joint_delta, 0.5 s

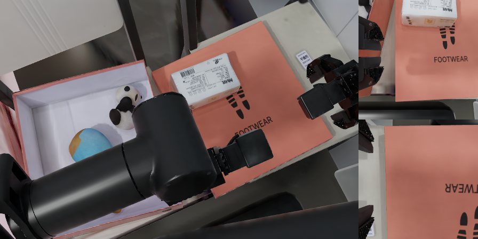R joints 17 -22 -12 -97 64 -13 74, 276 -379 46, 8 6 -99, 99 6 9, 82. L joints -53 13 -87 -110 66 89 31, 270 -52 146, 24 -14 -96, -97 2 -24, 11. Camera 162 24 992, 21 -10 -97, -41 -91 0

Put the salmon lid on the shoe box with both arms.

R502492507499493508497500 L517474380606453361483499
